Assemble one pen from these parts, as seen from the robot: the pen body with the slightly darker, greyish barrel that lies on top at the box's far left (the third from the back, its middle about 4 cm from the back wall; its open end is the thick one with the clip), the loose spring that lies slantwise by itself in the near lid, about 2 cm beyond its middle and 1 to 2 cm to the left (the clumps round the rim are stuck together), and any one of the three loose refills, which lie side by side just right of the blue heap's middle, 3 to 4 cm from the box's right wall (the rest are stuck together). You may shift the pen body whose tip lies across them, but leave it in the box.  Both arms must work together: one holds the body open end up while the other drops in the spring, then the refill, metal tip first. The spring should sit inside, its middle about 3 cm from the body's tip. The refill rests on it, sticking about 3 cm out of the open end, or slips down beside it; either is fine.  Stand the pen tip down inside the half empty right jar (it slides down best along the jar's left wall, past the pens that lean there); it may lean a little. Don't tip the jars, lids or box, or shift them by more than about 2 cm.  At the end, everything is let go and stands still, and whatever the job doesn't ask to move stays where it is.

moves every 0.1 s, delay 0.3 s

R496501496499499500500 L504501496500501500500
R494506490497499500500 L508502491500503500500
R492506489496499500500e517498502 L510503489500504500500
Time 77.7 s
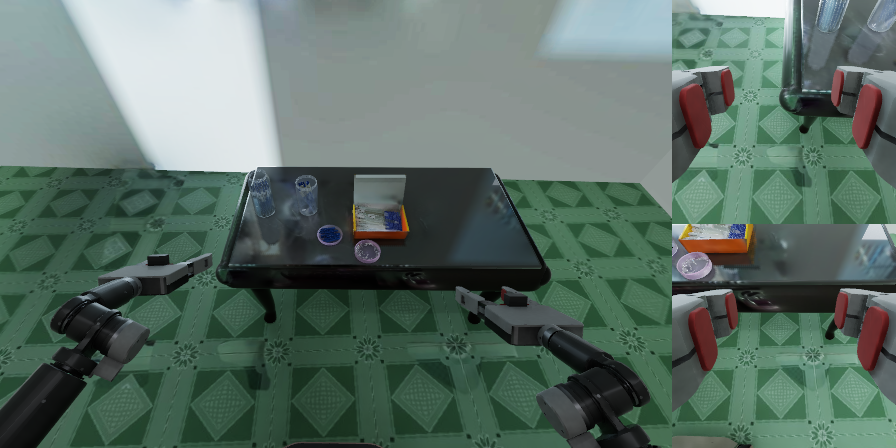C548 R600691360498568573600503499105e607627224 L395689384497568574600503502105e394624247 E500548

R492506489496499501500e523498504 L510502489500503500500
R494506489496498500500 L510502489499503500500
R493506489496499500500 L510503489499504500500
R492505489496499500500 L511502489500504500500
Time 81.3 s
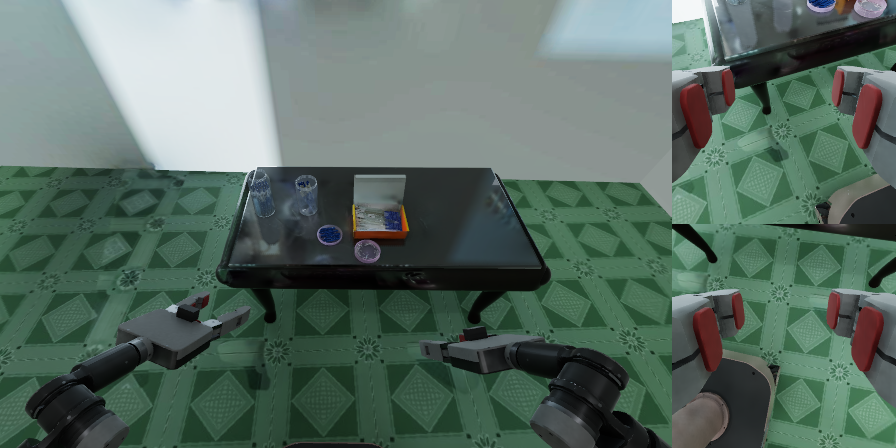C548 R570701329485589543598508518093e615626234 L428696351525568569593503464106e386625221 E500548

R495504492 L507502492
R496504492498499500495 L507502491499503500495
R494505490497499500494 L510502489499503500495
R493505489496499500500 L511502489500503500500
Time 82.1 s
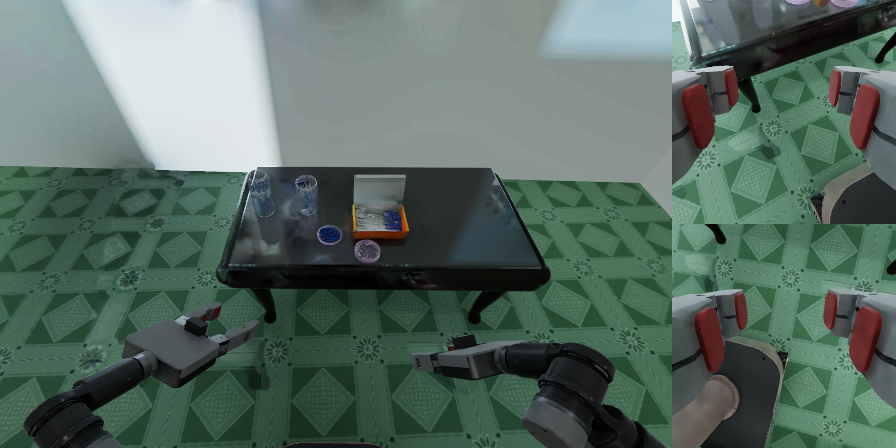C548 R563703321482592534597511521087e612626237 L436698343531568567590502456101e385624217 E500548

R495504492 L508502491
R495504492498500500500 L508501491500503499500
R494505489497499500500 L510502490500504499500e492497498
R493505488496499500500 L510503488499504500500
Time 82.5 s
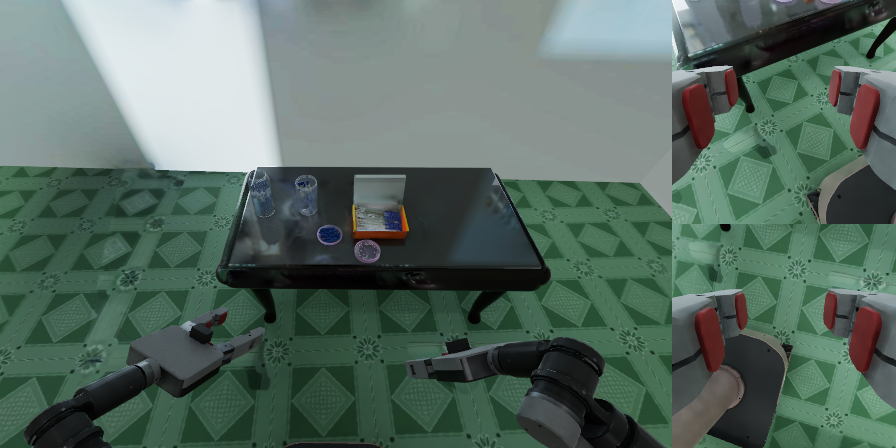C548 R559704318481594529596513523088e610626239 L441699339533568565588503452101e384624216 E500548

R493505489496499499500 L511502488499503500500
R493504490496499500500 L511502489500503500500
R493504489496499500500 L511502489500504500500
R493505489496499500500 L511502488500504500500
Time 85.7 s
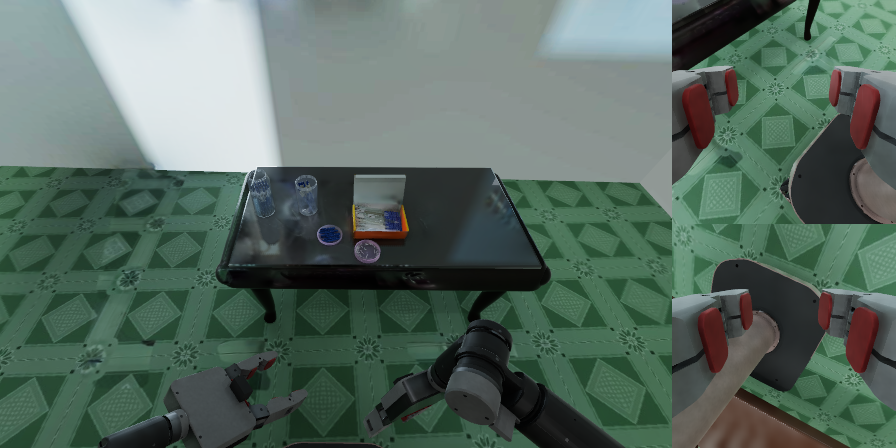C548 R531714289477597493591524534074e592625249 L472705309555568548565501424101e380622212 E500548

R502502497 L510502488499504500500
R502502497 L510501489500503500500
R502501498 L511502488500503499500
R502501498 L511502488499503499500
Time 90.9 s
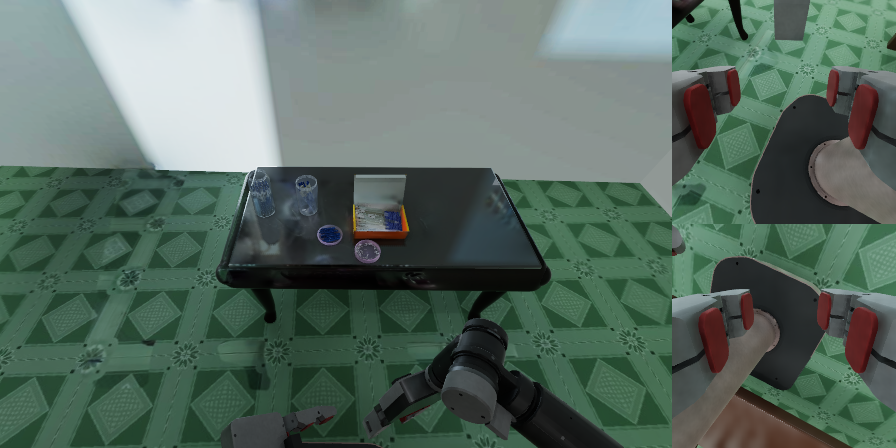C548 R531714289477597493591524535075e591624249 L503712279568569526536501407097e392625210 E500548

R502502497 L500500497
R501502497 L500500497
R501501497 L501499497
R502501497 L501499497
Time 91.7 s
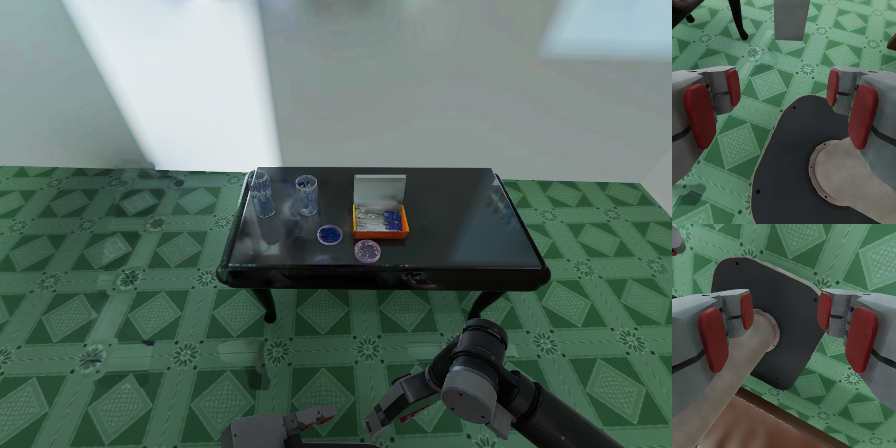C548 R531714289477597493591524535076e591624249 L503712279568569526536501407097e392625210 E500548

R502501497 L500500497
R502502497 L500500498
R502502497 L500499498
R502501498 L500499497
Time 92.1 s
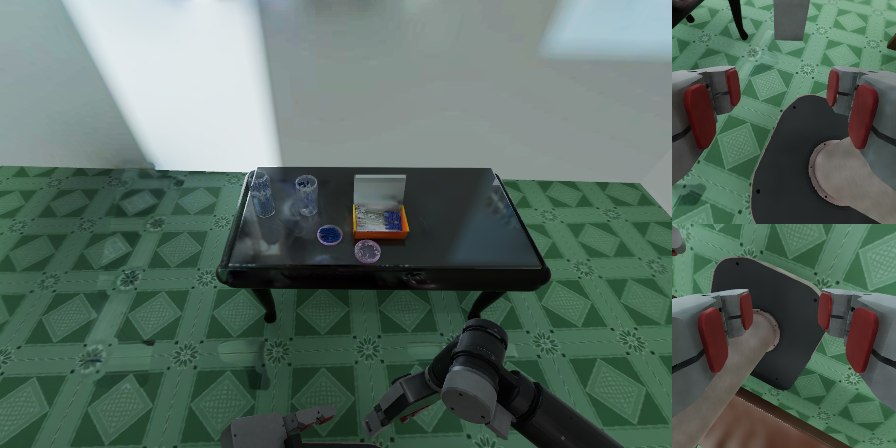C548 R531714289477597493591524535076e591624249 L503712279568569526536501407097e392625210 E500548

R501501498 L500500497
R501502497 L501500497
R502502497 L501500497
R502501498 L500499498
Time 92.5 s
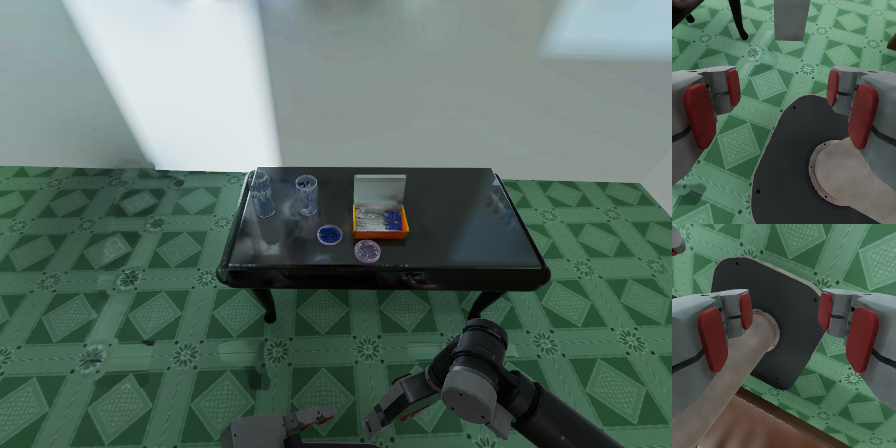C548 R531714289477597493591524535076e591624249 L503712279568569526536501407097e392625210 E500548

R502501498 L500499497
R502502497 L500500497
R502502497 L500500497
R502502497 L500499498
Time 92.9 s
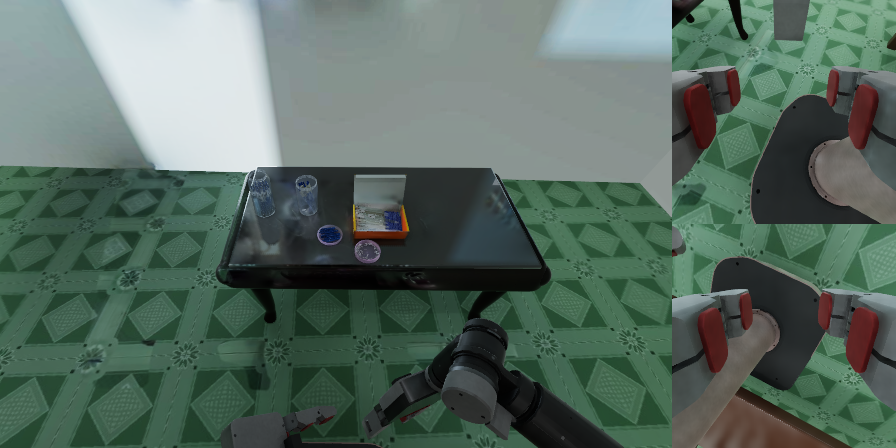C548 R531714289477597493591524535075e591624249 L503712279568569526536501407097e392625210 E500548

R502501497 L500499498
R501502497e501501499 L500501497e497501502
R501503499e501502499 L501502497e497502502
R501503499e501503499 L500502497e498503501
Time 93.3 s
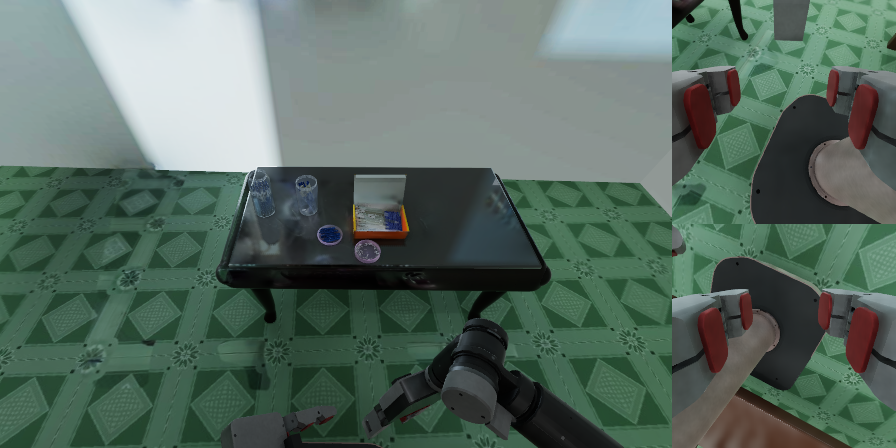C548 R531714289477597493591524535075e591624249 L503712279568569526536501407097e392625210 E500548

R501503498e501504499 L500502497e499504499
R501503498e501505499 L500502497e499504499
R501505499e501505499 L500503497e499504500
R501504499e501504499 L500502498e499503500
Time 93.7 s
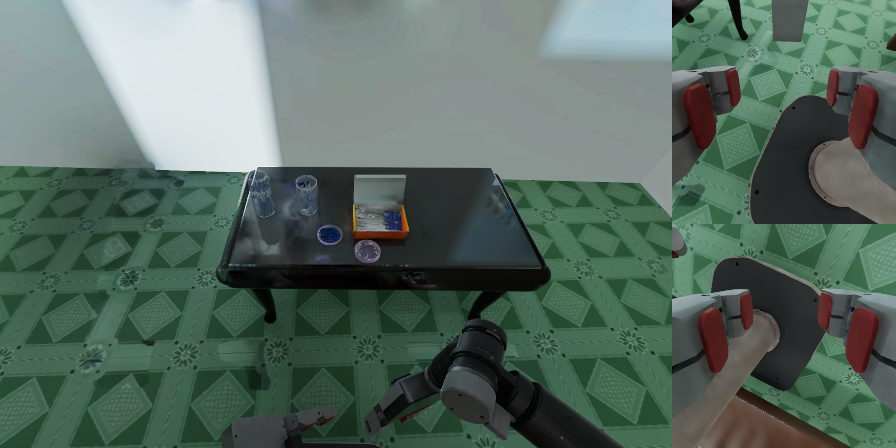C548 R531714289478597493591524534074e591625249 L503713279568569526536501407097e392625211 E500548

R501503499e501505499 L500502498e499504500
R501503498e501506499 L501502497e499505499
R501505498e501505498 L501503497e499504499
R501504498e501504499 L500503497e499503499
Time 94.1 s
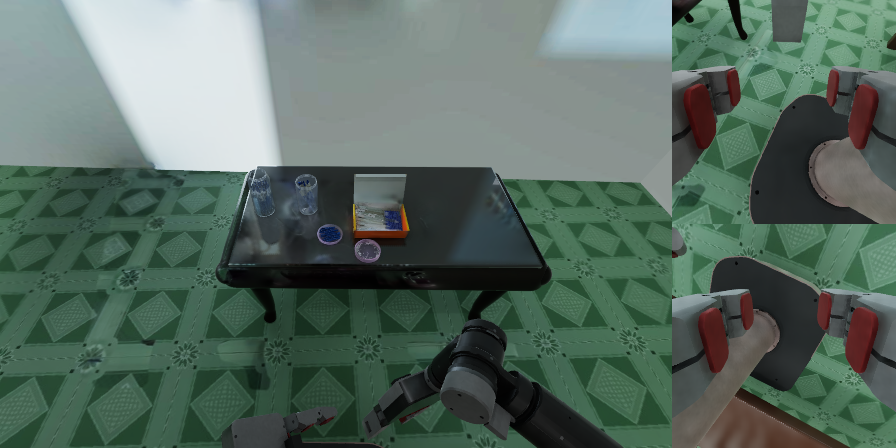C548 R531715288478597493591523534074e591625249 L503713279568569526536501407097e392625211 E500548

R501504498e501505499 L500503497e499504499
R502504499e501505499 L500502498e499505499
R501504499e501504499 L500503497e499504499
R501503498e501503499 L500502497e499503499
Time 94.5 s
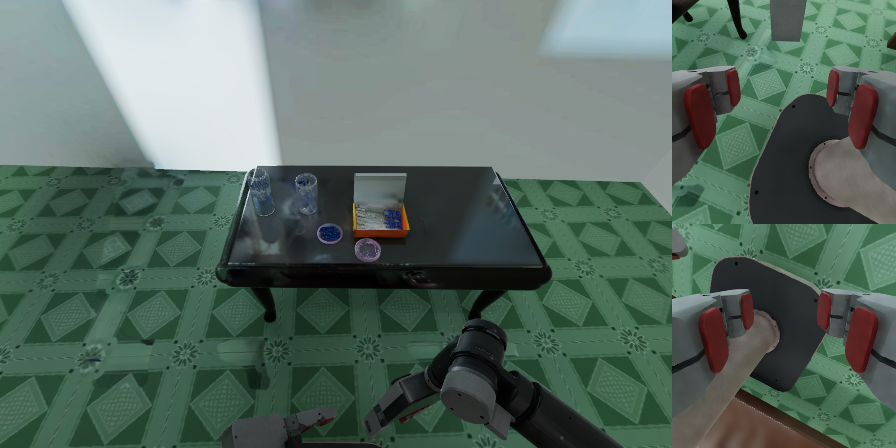C548 R531715289478597493591524534075e591625249 L503713279568569526536501407097e392625211 E500548

R501503499e501504499 L500503497e499504499
R501504499e501505499 L500503497e499505499
R501504498e501506499 L500503497e499505499
R501503498e501504499 L500502498e499503500
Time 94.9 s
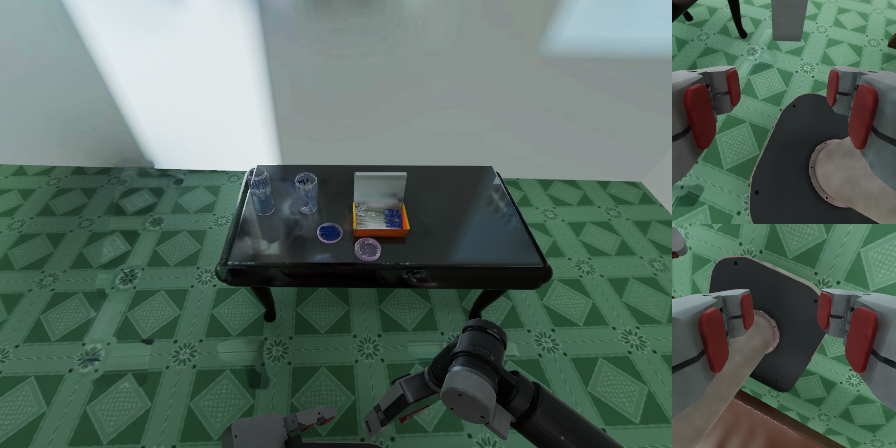C548 R532713291477597493591524534076e593623252 L505711281568569526536501407097e394624213 E500548

R502502498e501502499 L500500497e499501500
R501501499e501502499 L500500497e499501499
Re500501499 L500500497e499501499
R501501499e501502499 L500500498e499501500
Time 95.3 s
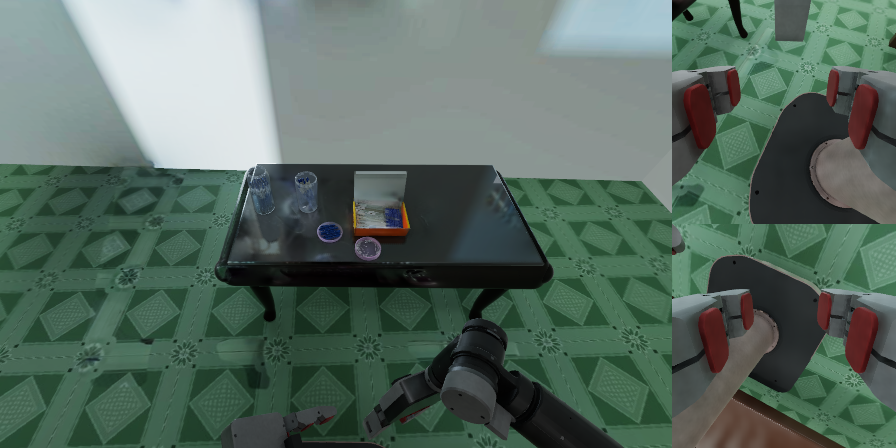C548 R533712291478597493591524535076e593623252 L505711281568569526536501407097e394623213 E500548

R501502498 L500500498
R501502498 L500500497
R501501498 L500500497
L500500497
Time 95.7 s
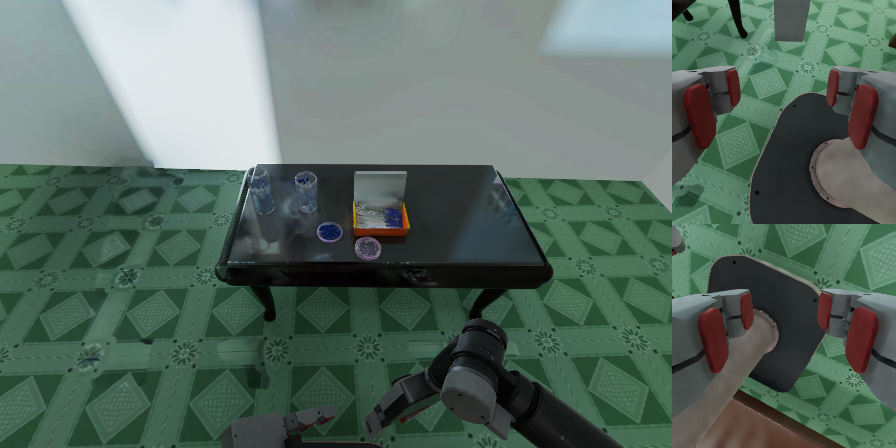C548 R533712291478597493591524535076e593623252 L505711281568569526536501407097e394623213 E500548

R501501499 L501500497
R501501499 L500500497
R501501499 L500500498
R501502498 L500500498
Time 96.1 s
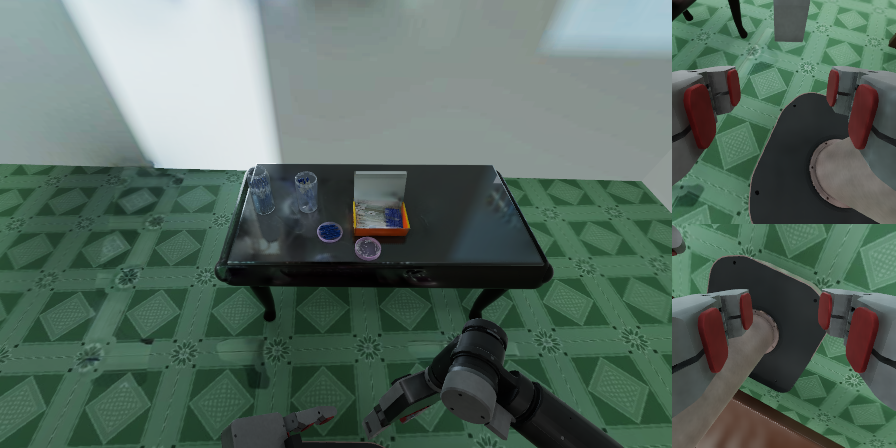C548 R533712291477597493591524535076e593623252 L505711281568569526536501407097e394623213 E500548

R502502498 L500500497
L500500497
L501500497
L501500497
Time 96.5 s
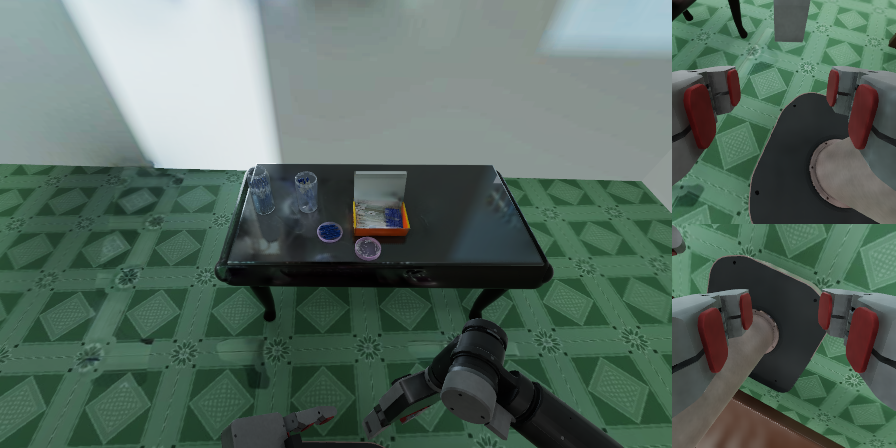C548 R533712291477597493591524535076e593623252 L505711281568569526536501407097e394623213 E500548

hold
hold
B505499502
B510498503
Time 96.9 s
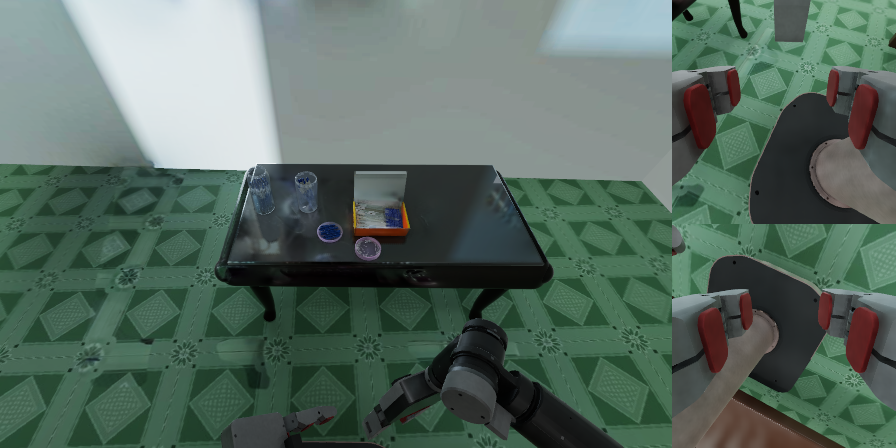C548 R533712291477597493591524534075e593623252 L505711281568569526536501407097e394623213 E500548

B515497503
B518497504
B519496504
B519496504
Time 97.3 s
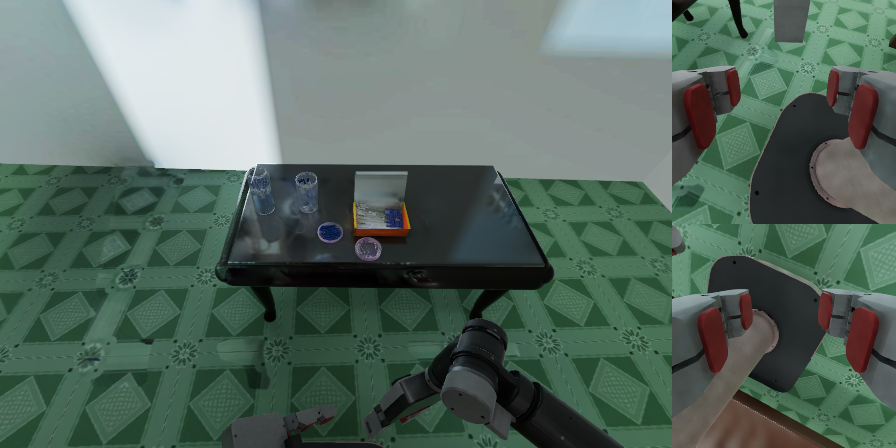C548 R533711290477597493591524534075e593622250 L506710280568569526535501406097e394622213 E500548

B519496504
B519496504
B519496504
B519496504
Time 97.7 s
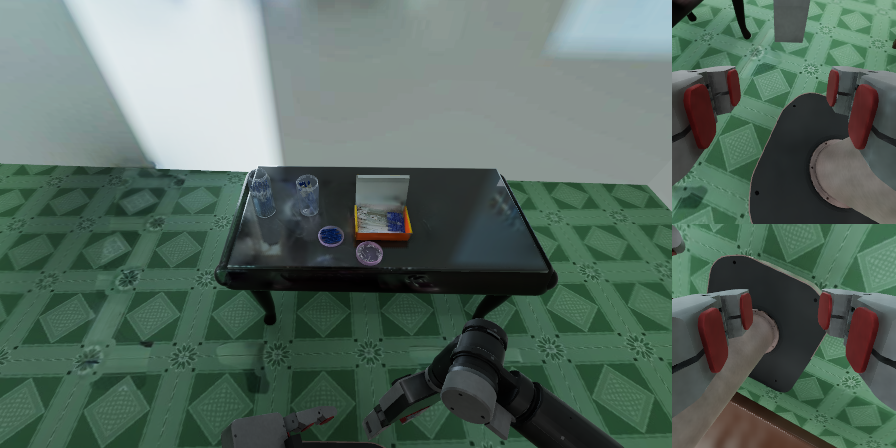C548 R529714291477597493591524533074e589625251 L501712282568569526534501406097e389625215 E500548

B518496504
B518496504
B518496504
B519496504
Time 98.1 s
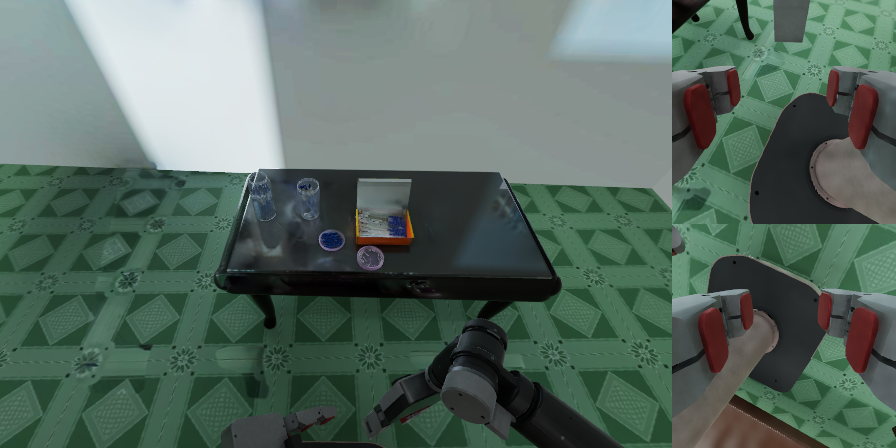C548 R532713292477597493591524534074e593623252 L505711282568569526536501407097e393624214 E500548

B519496504
B519496504
B519496505
B519496505
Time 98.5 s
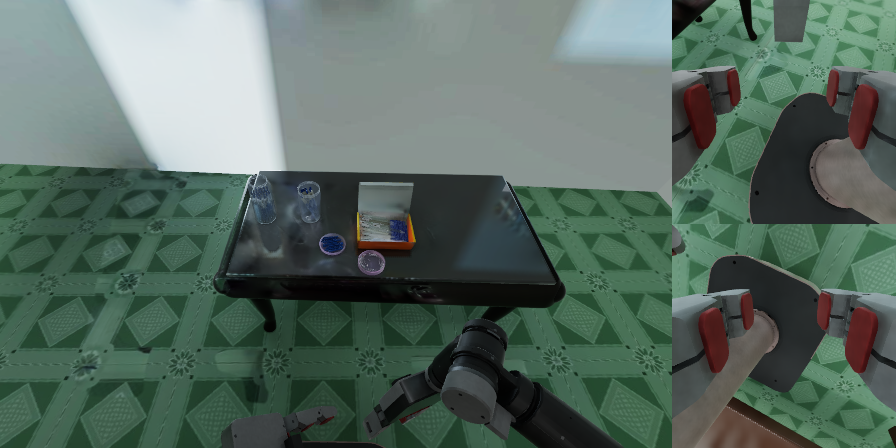C548 R529713287477597493591524533074e589624247 L502711278568569525534501406097e389624211 E500548

B519496504
B519496504
B518496504
B518496504
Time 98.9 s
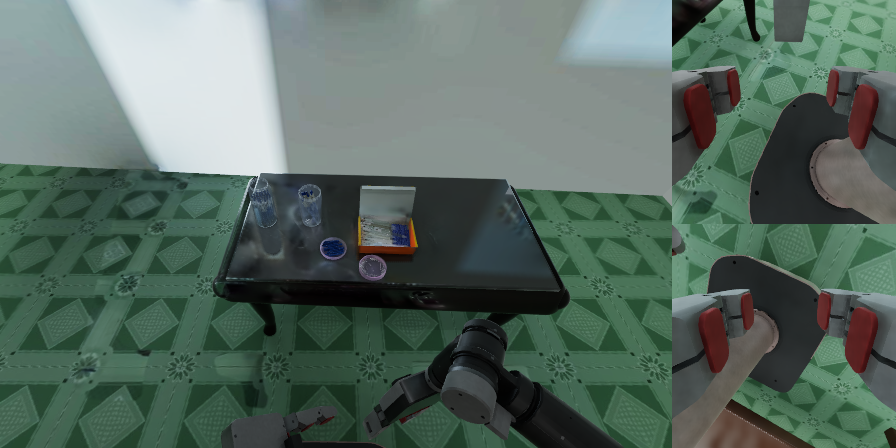C548 R534714291478597492590524536076e594624253 L506712281567569527537501407097e396625212 E500548

B518496504
B519496504
B519496504
B519496504
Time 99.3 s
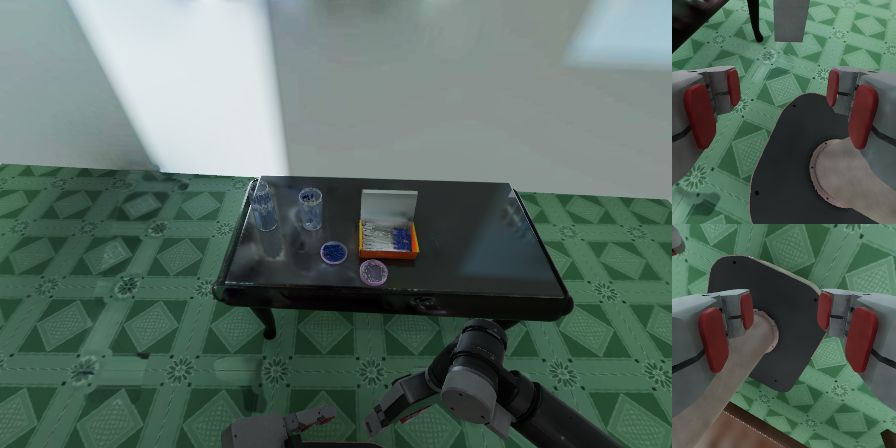C549 R531716287477597493591524535075e591626248 L503714278568569527536501407097e392627209 E500548

B519496504
B519496504
B518496504
B518495505
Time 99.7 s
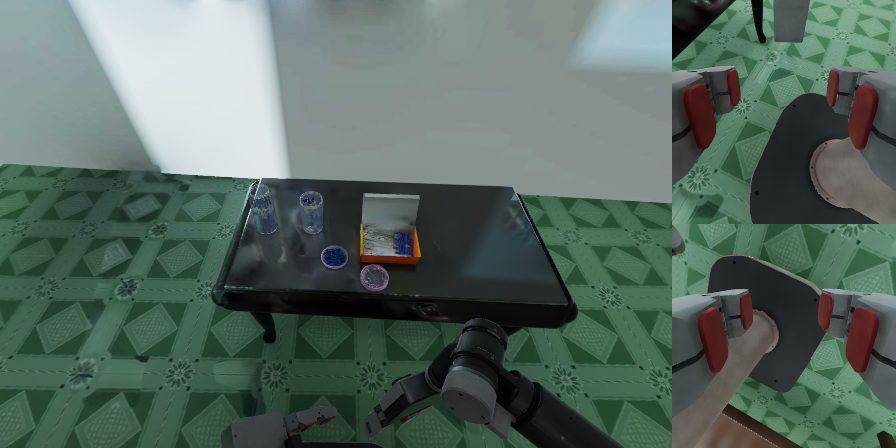C549 R530715287477597493591524534076e590626247 L502714277568569526535501406097e390626210 E500548

B518495505
B519496504
B519496504
B519496504
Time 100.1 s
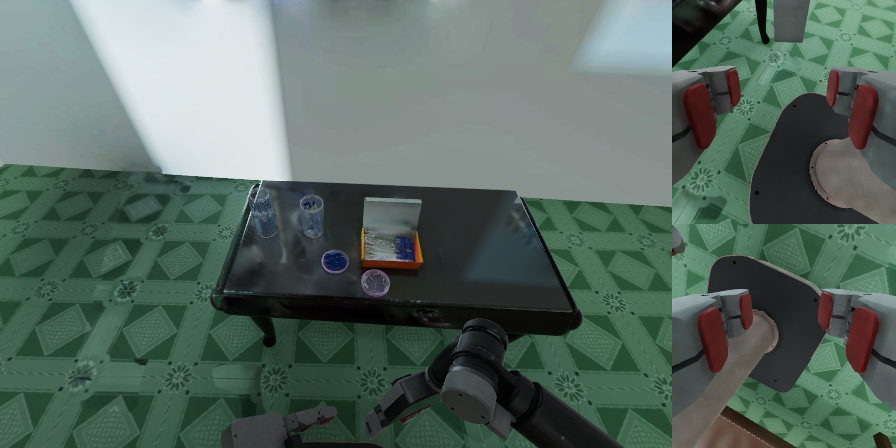C547 R529708298478597492591524535076e590618259 L502706288568569527537501407097e391619219 E500548

B519496504
B519496504
B518496504
B518496505
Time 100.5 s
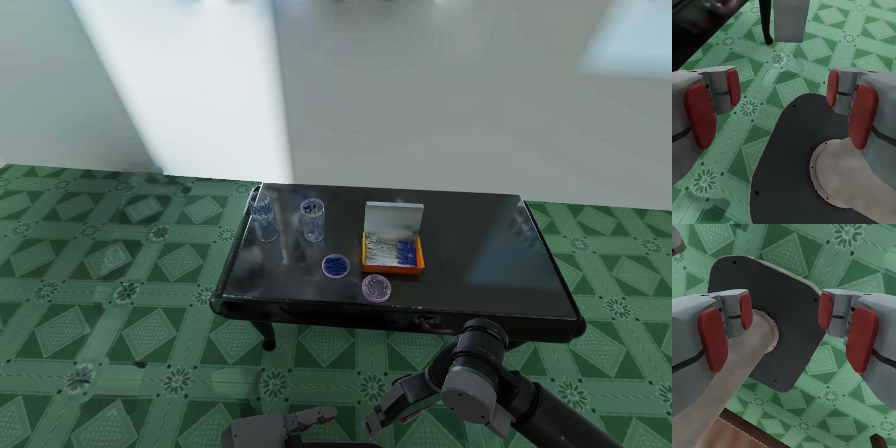C548 R535716290477597493591524534076e595627251 L507714281568569526535501406097e395627213 E500548

B518496505
B519496504
B519496504
B519496504
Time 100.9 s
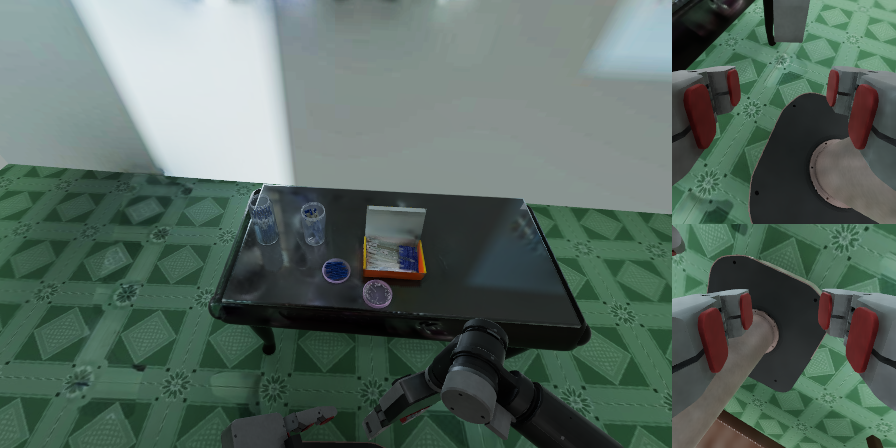C547 R530713291477597493591524535074e591624252 L503712282568569527536501407097e392624213 E500548

B519496504
B519496504
B519496504
B518496504
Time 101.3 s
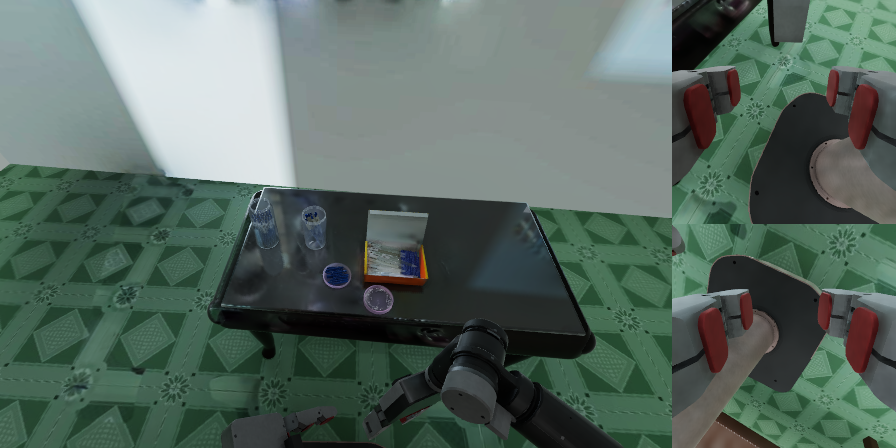C547 R528714287477597493591524534074e588625247 L501712277568569526535501406097e388625209 E500548

B518496504
B518495504
B518495504
B519495505
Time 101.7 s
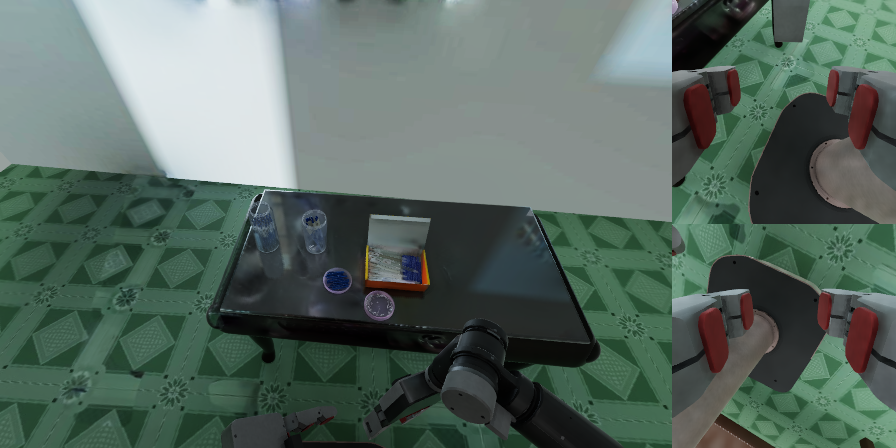C547 R531711293477597493591524535074e592622254 L504709283568569527536501407097e392622214 E500548

B519496504
B519496504
B519496504
B519496504
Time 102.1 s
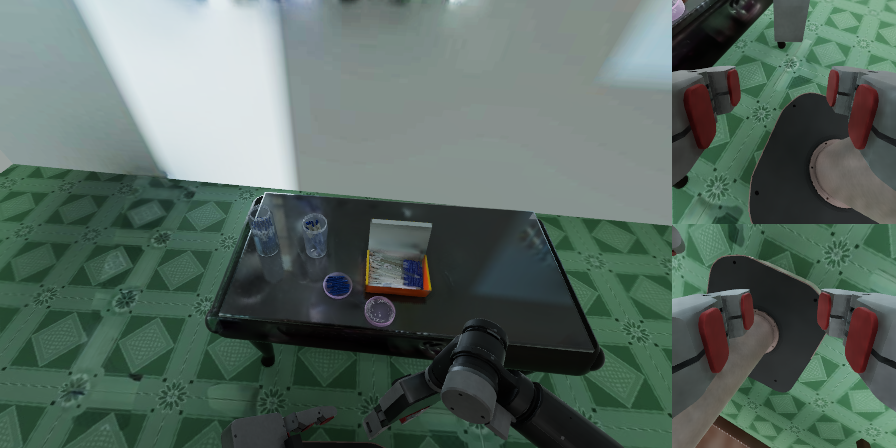C547 R530713292477597493591524534075e590624252 L502711282568569526535501406097e390624214 E500548

B519496504
B518496504
B518496505
B518496504
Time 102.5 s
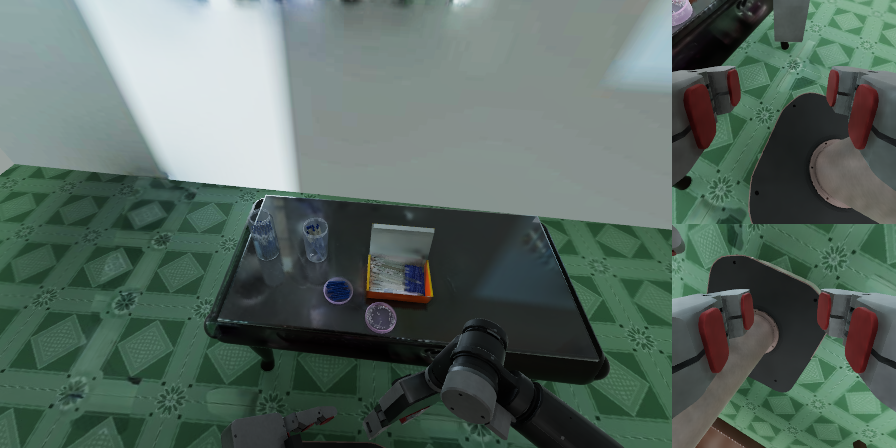C548 R534713289477597493591524535075e594623250 L506711279568569527536501407097e395624210 E500548

B518496504
B519496504
B519496504
B519496504
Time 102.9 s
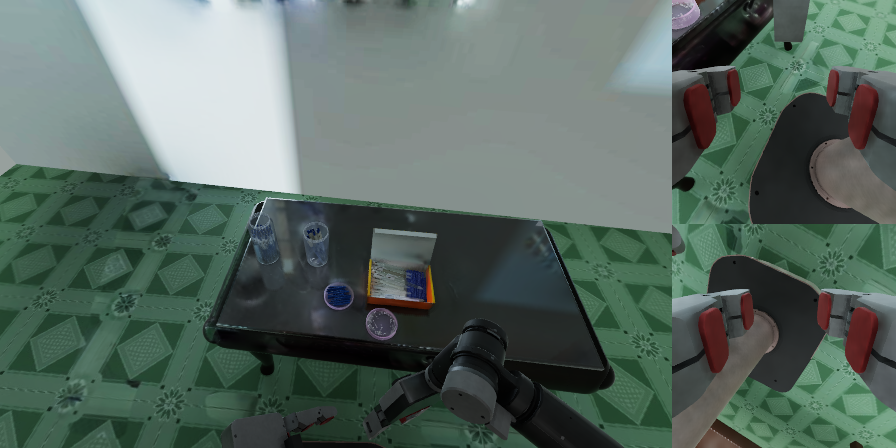C548 R531713291477597493591524535076e592623252 L504711282568569527536501407097e392624213 E500548

B519496505
B519496505
B518496504
B518496504
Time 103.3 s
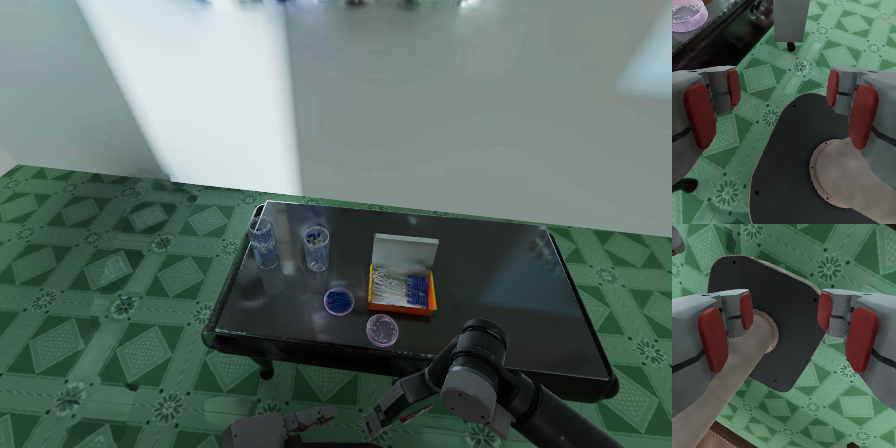C548 R526715289477597493591524535076e587625251 L499713280568569527536501407097e387626211 E500548

B518496504
B519496504
B519495504
B519495504
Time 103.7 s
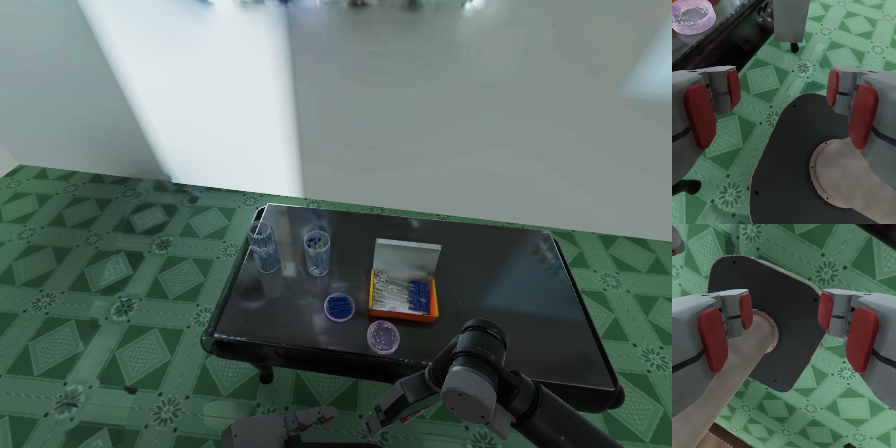C547 R531709296477597493591524534076e591619256 L503707286568569526535501406097e391620219 E500548

B519495504
B518496504
B518496504
B518496504
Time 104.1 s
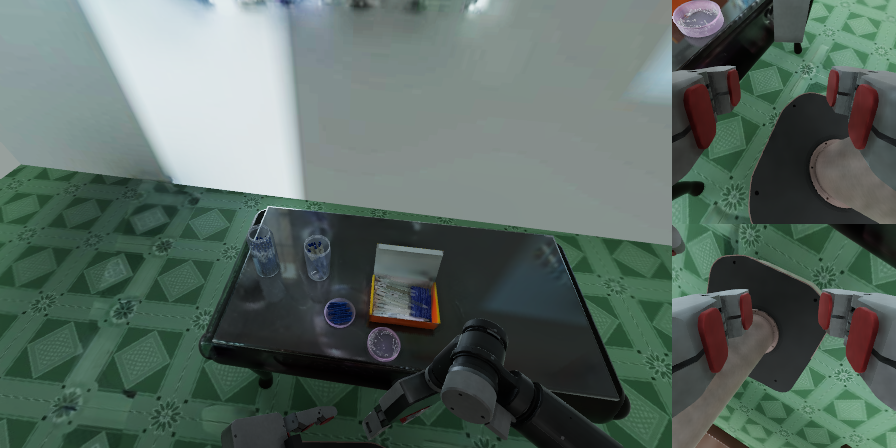C548 R530711290477597493591524534076e590621251 L503709280568569526535501407097e391622212 E500548

B518496505
B519496505
B519496504
B519496504
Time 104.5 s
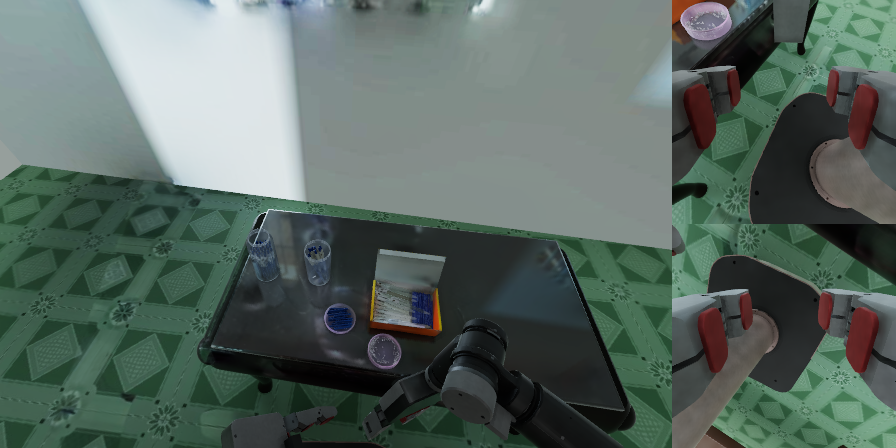C548 R532712289477597493591524534075e593623250 L505711279568569526535501406097e393623212 E500548

B519496504
B519496504
B518496504
B518496504
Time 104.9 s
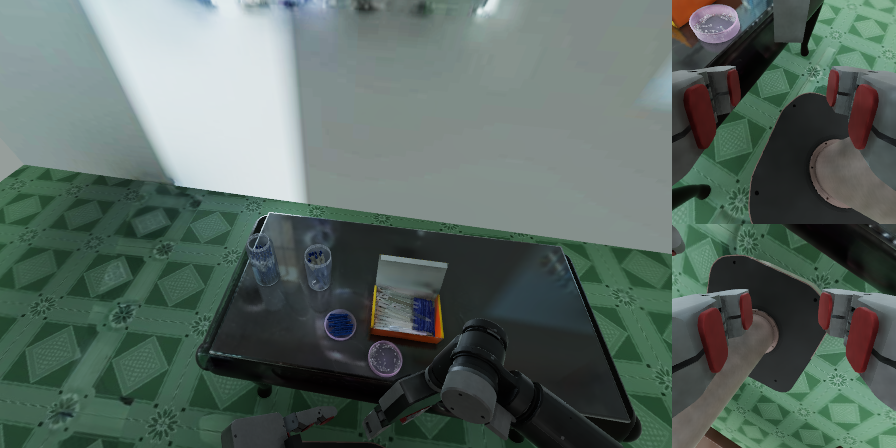C548 R529715289477597493591524534074e589626249 L501713279568569526535501406097e389626212 E500548

B518496504
B518496504
B519496504
B519496504
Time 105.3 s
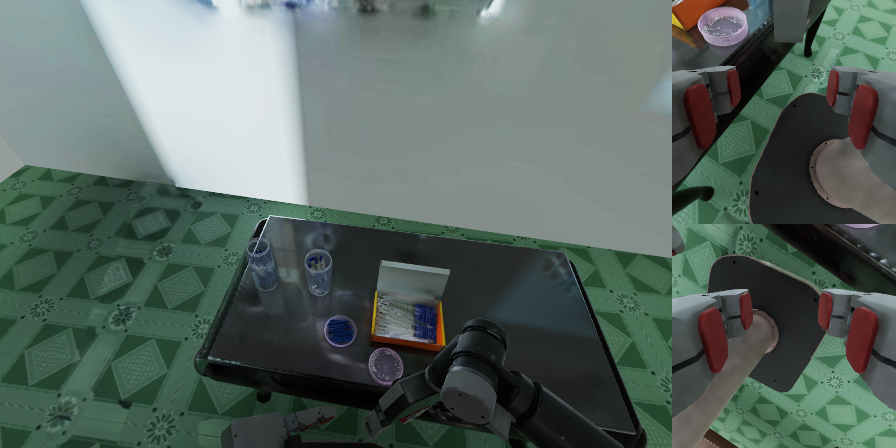C548 R530713290478597492590524536075e591624251 L503712280568569527537501407097e392624210 E500548

B519495504
B519495505
B518496505
B518496504
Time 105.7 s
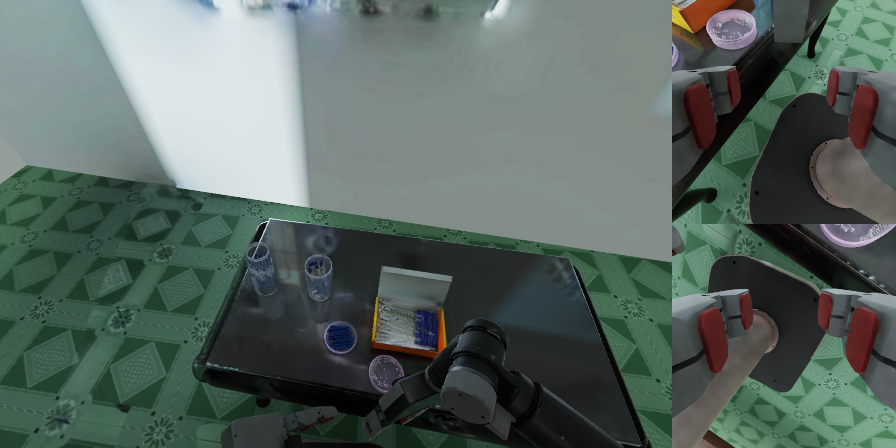C548 R531715289477597493591524535074e592625250 L504713279568569527536501407097e392626210 E500548

B518496504
B519496504
B519496504
B519496504
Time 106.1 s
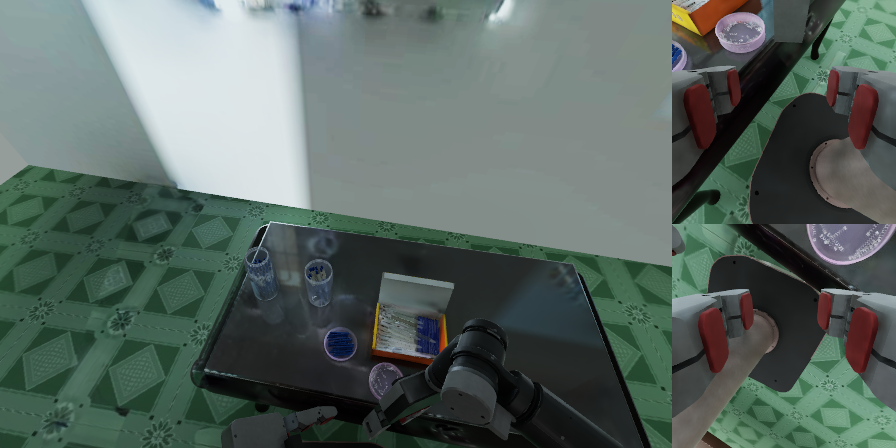C548 R529713285477597493591524534074e589623246 L502711276568569526535501406097e389624209 E500548

B519496504
B518496504
B518496504
B518496505
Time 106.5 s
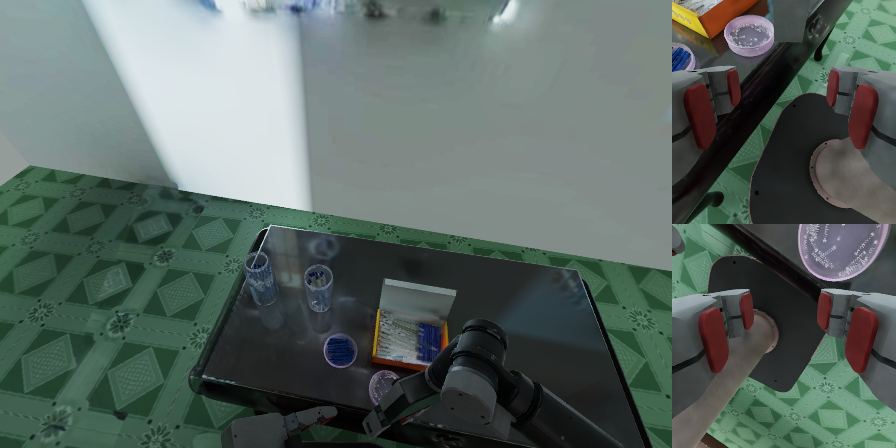C548 R529712292477597493591524534075e589623252 L502710282568569526535501406097e389623215 E500548

B519496505
B519496504
B519496504
B519497504
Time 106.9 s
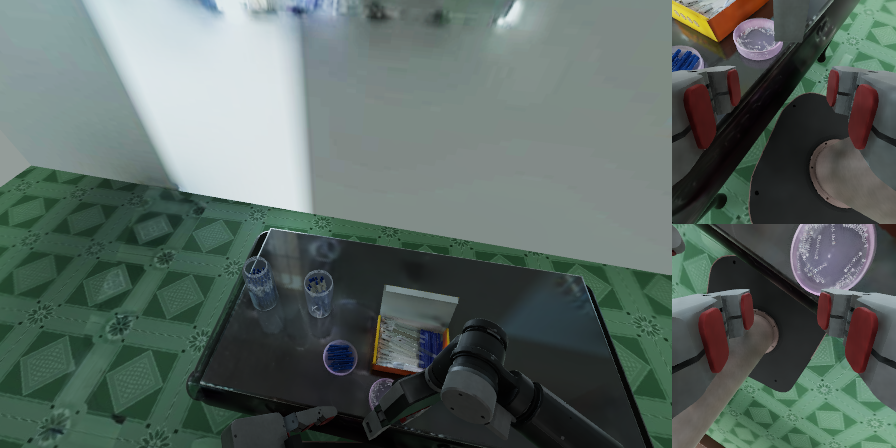C547 R532714291478597492591524535075e593624253 L505712281568569527537501407097e394625212 E500548

B518497504
B513498503
B509498502
hold
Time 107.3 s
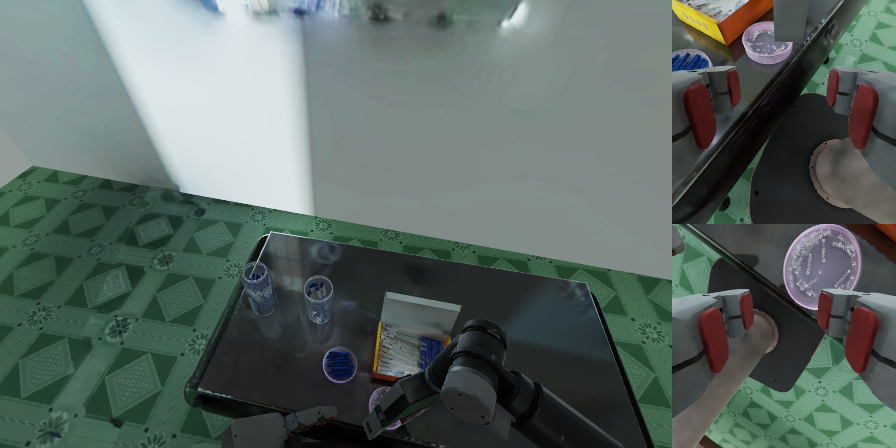C548 R532714289477597493591524535076e592624250 L504712279568569527536501407097e393625211 E500548

hold
hold
hold
hold
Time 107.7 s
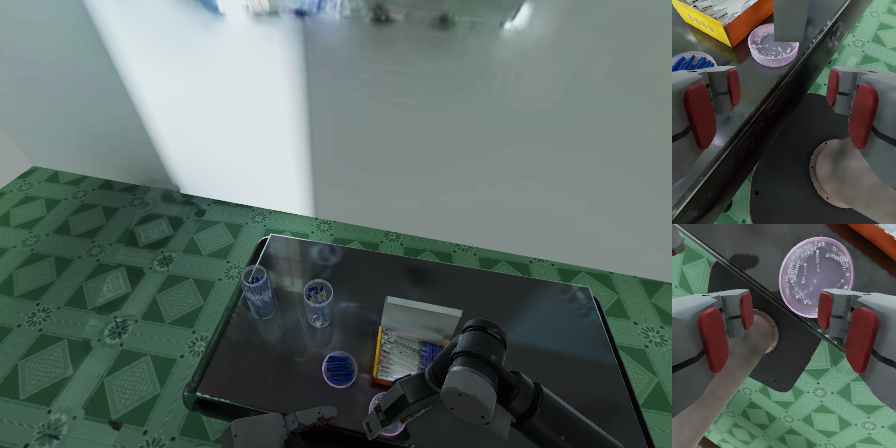C548 R532714284477597493591524535076e593625245 L505712274568569527536501407097e394625205 E500548

hold
hold
hold
hold
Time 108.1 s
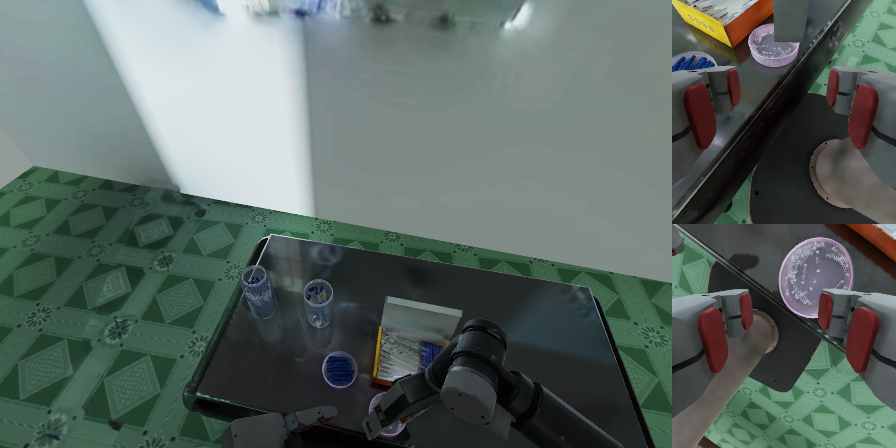C548 R532714283477597493591524535076e593625245 L505712274568569527536501407097e394625205 E500548

hold
hold
hold
hold
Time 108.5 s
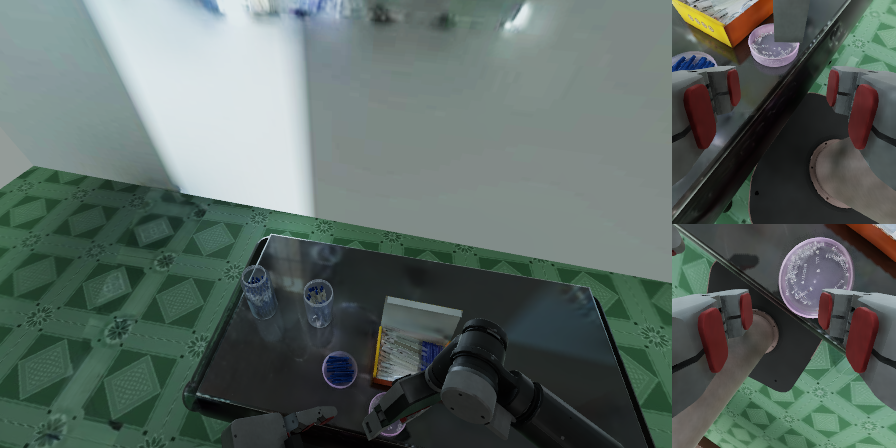C548 R532714283477597493591524535076e593625245 L505712274568569527536501407097e394625205 E500548

hold
hold
hold
hold
